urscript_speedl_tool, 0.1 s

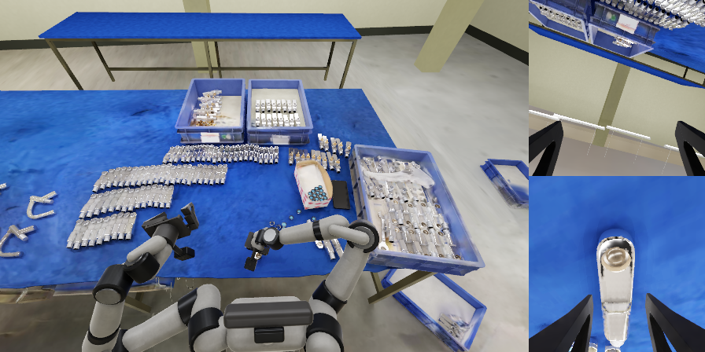R -6 969 383, 6 99 16, -94 0 33, 42. L -249 585 341, -4 38 93, -93 32 -17, 89. Camera 1013, 1 77 63, 100 -2 0

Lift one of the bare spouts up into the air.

speedl(in_tool([-0.001, -0.001, 0.038, -0.04, 0.00, 0.05]), a=5) # right
rq_move(131) # right
speedl(in_tool([0.000, 0.000, 0.000, 0.00, 0.00, 0.00]), a=5) # left
rq_move(2) # left
